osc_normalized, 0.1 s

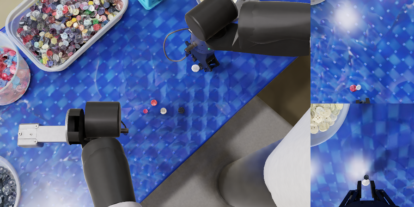R 278 -106 31, 0 0 -100, -99 17 0, 18. L 295 184 36, -1 2 -100, 69 -73 -2, 12. Camera 140 196 953, 15 -17 -97, -73 -68 0

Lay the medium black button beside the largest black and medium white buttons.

[-0.003, -0.014, -0.006, -0.005, 0.001, -0.038, 0.53, -0.057, -0.142, -0.005, -0.001, 0.002, -0.035, 1.00]
